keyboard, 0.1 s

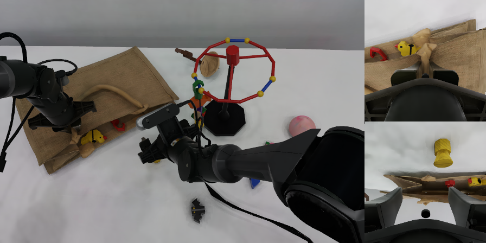R -68 620 362, -40 64 66, -85 0 -52, 69. L -278 616 385, -2 99 17, -95 3 -31, 12. Camera 698, -2 84 54, 100 2 0

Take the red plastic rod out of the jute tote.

L> a3 r8 w3 k1 l1 x12
